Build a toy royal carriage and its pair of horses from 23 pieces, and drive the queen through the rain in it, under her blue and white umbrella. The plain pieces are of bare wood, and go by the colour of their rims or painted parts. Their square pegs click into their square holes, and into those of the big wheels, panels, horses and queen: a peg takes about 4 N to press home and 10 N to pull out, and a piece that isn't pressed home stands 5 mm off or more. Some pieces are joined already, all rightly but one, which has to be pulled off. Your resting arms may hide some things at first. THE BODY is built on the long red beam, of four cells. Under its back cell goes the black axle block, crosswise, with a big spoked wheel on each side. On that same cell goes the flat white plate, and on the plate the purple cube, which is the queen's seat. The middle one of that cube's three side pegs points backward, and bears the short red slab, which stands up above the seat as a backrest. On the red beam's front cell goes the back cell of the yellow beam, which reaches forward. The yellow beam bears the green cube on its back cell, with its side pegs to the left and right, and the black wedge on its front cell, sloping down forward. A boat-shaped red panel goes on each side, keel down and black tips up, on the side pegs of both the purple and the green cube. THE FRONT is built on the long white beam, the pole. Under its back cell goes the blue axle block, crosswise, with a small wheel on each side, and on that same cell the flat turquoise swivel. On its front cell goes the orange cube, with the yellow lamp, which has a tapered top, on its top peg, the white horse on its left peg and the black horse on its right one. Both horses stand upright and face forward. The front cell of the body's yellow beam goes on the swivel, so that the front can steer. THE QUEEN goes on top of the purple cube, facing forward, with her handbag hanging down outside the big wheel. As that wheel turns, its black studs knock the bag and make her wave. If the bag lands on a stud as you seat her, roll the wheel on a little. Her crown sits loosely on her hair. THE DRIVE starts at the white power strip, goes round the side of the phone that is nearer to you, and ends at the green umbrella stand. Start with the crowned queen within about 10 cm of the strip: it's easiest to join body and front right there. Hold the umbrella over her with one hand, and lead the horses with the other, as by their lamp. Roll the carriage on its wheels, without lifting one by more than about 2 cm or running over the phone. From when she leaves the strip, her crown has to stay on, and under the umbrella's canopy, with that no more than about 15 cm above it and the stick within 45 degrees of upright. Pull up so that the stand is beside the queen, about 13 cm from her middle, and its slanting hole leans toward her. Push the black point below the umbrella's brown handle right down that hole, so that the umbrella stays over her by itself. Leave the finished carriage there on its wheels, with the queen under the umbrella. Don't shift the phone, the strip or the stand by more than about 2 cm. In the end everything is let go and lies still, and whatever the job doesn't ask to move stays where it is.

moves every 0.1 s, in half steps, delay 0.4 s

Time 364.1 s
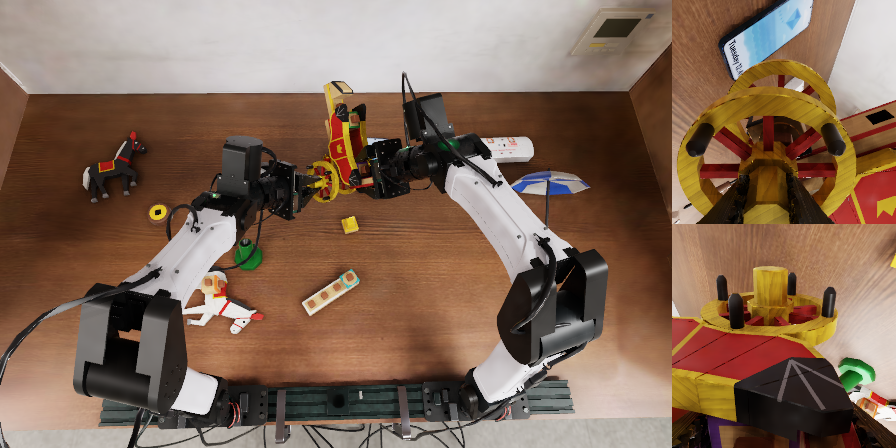C567 R513671351436573524521547414047 L495676350569555547507430571018

R496504493501496496490 L501496502
R497504495 L501496504501498498490
R497504495 L501494504
R497504495 L501494504
R497504495 L501494504
R497504495 L501494504
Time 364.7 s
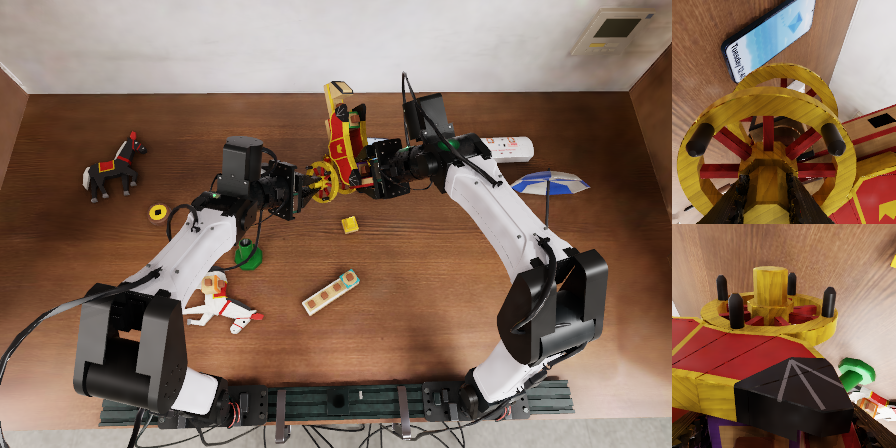C567 R513671351436573524521547414047 L494676350568555547507430571018

R497504497 L501494504
R497502497 L501494504
R496502499 L501496504
R496502499 L501496502
L499498502
